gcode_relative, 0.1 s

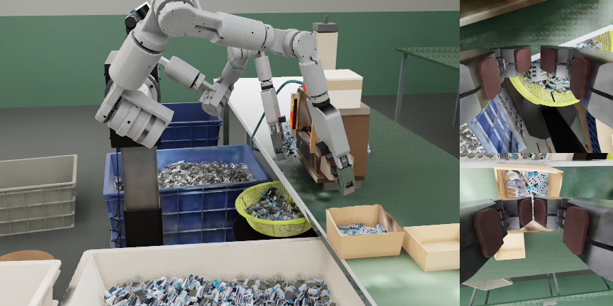R 595 -517 177, 34 8 -94, -1 100 8, 17. L 550 41 64, 20 -21 -96, -35 -93 13, 17. Camera 84 -1769 769, 13 93 -34, 99 -14 0

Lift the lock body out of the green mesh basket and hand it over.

T1 G91 G1 X0.0 Y0.0 Z0.0 A0.0 B0.0 C0.0 S16.7
T2 G91 G1 X3.0 Y2.0 Z1.3 A0.0 B0.1 C0.8 S16.8
